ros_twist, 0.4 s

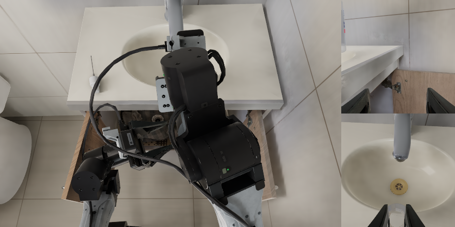R 337 -12 579, 83 16 -53, 19 -98 1, 17. L 244 14 456, 37 -91 21, -92 -38 -2, 56. Camera 66 -14 981, 41 3 -91, 8 -100 0

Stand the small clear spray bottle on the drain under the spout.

right_twist: {linear: {x: 0.001, y: 0.000, z: 0.000}, angular: {x: 0.00, y: 0.00, z: 0.00}}
right_gripper: {position: 0.002}
left_twist: {linear: {x: 0.000, y: 0.001, z: 0.000}, angular: {x: 0.00, y: 0.01, z: 0.00}}
left_gripper: {position: 0.057}
